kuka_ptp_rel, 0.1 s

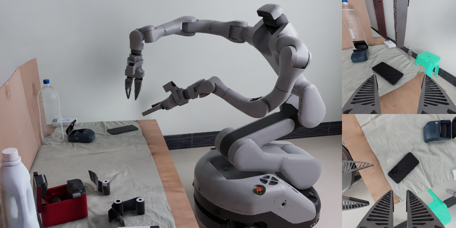R joints 48 -54 -101 -84 13 -61 74, 589 -379 174, 10 -6 -99, 84 -53 12, 34. L joints 39 -12 50 -98 -8 51 16, 514 -318 107, 67 -57 -47, -65 -76 0, 119. Base. Camera 1111 1665 840, -32 -88 -34, -94 34 0

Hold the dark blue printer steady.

R: GRIP(34.0)
L: GRIP(118.9)
SET_base({forward 4.8, left 0.0, turn_left 0.08})
